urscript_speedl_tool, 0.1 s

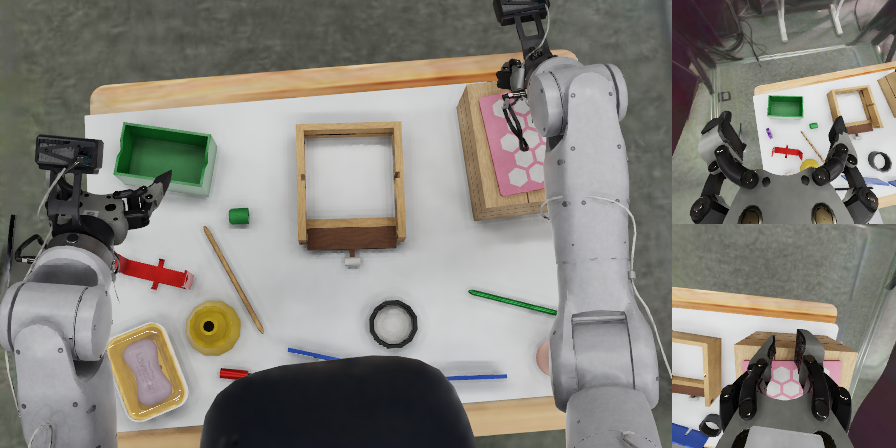R 266 1218 440, -9 87 49, 98 0 19, 26. L -273 1060 251, 6 59 80, 100 -1 -7, 121. Camera 1345, 0 99 17, 100 0 0

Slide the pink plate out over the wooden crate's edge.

speedl(in_tool([-0.002, -0.002, 0.004, 0.00, 0.00, 0.00]), a=5) # right
rq_move(199) # right
speedl(in_tool([0.000, 0.000, 0.000, 0.00, 0.00, 0.00]), a=5) # left
rq_move(0) # left
